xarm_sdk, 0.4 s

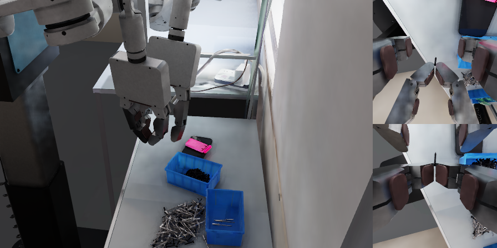R 359 53 94, 5 13 -99, 94 -35 0, 13. L 377 104 89, -13 -35 -93, 94 -34 -1, 101. Camera 615 -937 830, -12 82 -55, 99 15 0
right.set_servo_cartesian([358.9, 53.0, 94.1, -179.8, -8.0, 69.7])
right.set_gripper_position(111)
left.set_servo_cartesian([376.6, 103.6, 89.0, -179.5, 22.1, 70.5])
left.set_gripper_position(843)

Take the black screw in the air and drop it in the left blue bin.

right.set_servo_cartesian([362.7, 60.6, 93.9, -179.8, -8.0, 69.5])
right.set_gripper_position(107)
left.set_servo_cartesian([376.1, 103.8, 88.4, -179.5, 22.1, 70.5])
left.set_gripper_position(838)
